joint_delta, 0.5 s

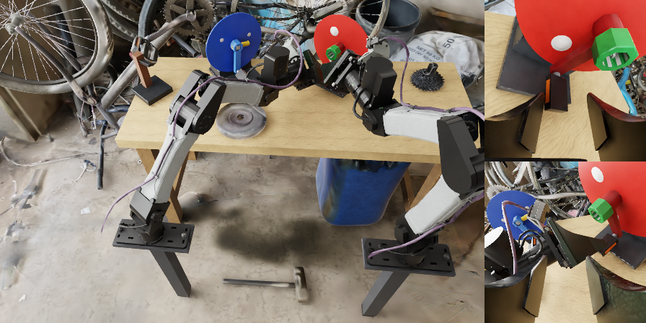R joints 25 83 46 37 4 30, 419 -131 713, 93 36 0, 31 -81 -50, 52. L joints -36 137 102 28 12 -44, 514 -115 614, 67 -73 -13, -46 -54 71, 57. Camera -410 -17 1332, 61 12 -78, 12 -99 -6

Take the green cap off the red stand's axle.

L493521520473491499501
